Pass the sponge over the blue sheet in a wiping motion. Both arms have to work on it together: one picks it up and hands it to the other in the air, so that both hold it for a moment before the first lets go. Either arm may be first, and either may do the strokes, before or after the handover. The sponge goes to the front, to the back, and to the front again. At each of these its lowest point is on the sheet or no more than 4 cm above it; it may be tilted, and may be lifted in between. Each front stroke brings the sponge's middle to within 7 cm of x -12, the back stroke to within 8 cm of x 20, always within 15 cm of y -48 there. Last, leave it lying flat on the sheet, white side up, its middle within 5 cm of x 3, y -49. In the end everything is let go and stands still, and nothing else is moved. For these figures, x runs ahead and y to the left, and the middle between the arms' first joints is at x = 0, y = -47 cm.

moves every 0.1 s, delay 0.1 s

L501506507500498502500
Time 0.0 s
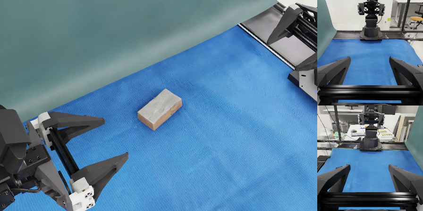C551 R556613367416504446446497584069 L484612323584508553554499416069

L501513514499496504500
L501520524499494506500
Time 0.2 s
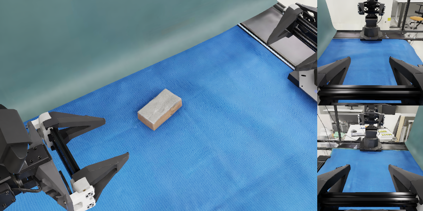C551 R556613367416504446446497584069 L484613324584509554554499416069

L501525531499492508500
L500527533499492508500
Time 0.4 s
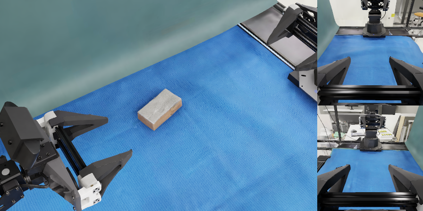C551 R556613367416504446446497584069 L485617328581513557557500418069

L500526532499493507500
L500525532498493506500
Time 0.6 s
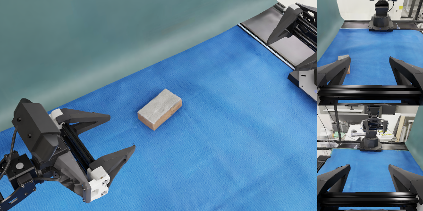C551 R556613367416504446446497584069 L485623333578519560561503421069

L499525532498493506500
L500523531498494505500
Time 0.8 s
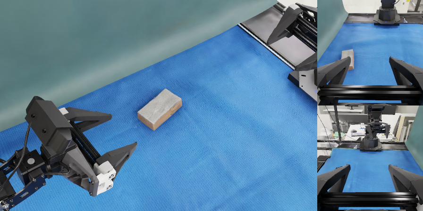C551 R556613367416504446446497584069 L485629338574524563564503423069

L499523532498495505500
L498523531498496505500
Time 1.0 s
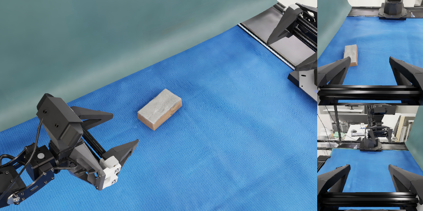C551 R556613367416504446446497584069 L485634343571528564566504425069

L498523531497496504500
L498524530497496504500
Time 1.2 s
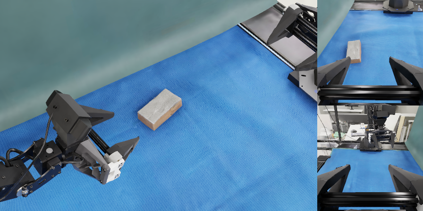C551 R556613367416504446446497584069 L484640348569533565568505426069

L497525529496496503500
L497525529496496503500
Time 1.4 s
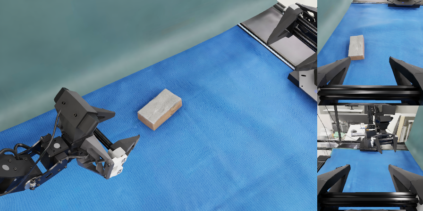C551 R556613367416504446446497584069 L484646352566537565569505428069

L497526529496496502500
L497526528495497502500
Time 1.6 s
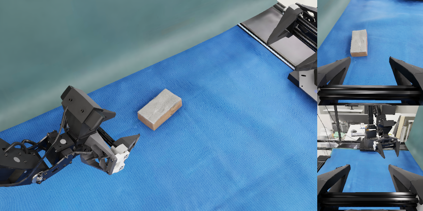C551 R556613367416504446446497584069 L484651357564541565570504429069

L497525527495497501500
L497514520498498501500
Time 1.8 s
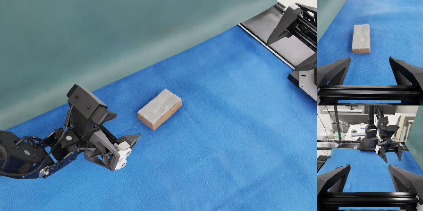C551 R556613367416504446446497584069 L484657361562545564571502430069

L500511518499498500500
L501510517499499500500
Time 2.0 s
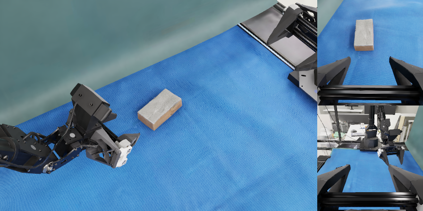C551 R556613367416504446446497584069 L483661363561548564572501431069

L501510517499499499500
L499507516499498499500
